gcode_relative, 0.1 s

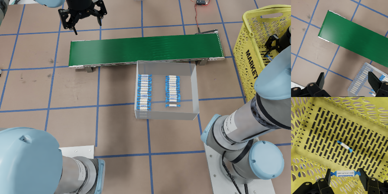R 421 -564 153, 0 1 -100, -91 -43 0, 61. L 477 199 342, -1 5 -100, 43 -90 -5, 89. Camera -38 20 897, 39 -2 -92, -6 -100 -1

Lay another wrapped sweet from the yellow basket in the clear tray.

T1 G91 G1 X-4.5 Y6.7 Z19.6 A0.0 B0.0 C0.0 S21.3
T2 G91 G1 X0.0 Y0.0 Z0.0 A0.0 B0.0 C0.0 S89.0
